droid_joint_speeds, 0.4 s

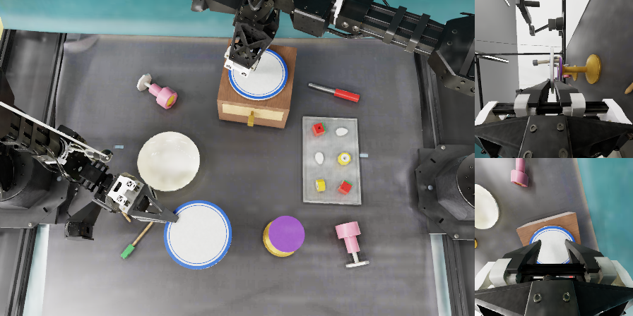R joints -28 28 -21 3 72 -6, 236 0 147, 5 19 -98, 93 -37 -2, 49. L joints 3 19 72 31 -91 90, -87 129 109, -45 -89 1, -1 0 -100, 6. Camera -173 1 787, 29 1 -96, 3 -100 -1

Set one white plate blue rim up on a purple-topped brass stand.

[0.01, 0.08, -0.09, 0.05, -0.03, -0.28, 0.21, 0.01, 0.14, -0.01, 0.02, -0.11, 0.06, 1.00]
